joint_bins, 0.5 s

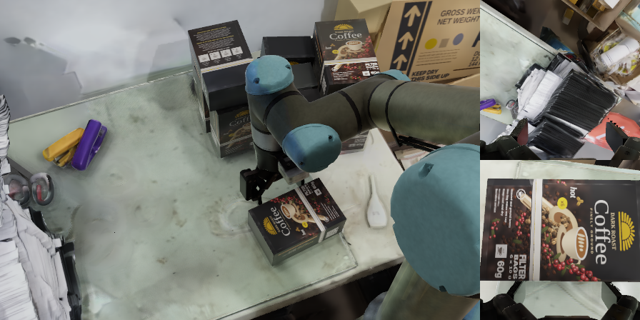R joints 63 -86 131 -123 -91 0, 371 -255 29, -19 9 -98, 45 89 -1, 88. L joints 72 -127 111 -104 -81 -16, 374 271 428, 51 0 -86, -1 100 -1, 88. Camera 137 195 1007, 30 -41 -86, -81 -59 0

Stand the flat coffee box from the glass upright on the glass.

115 113 146 125 135 163 255 128 128 128 128 128 128 255
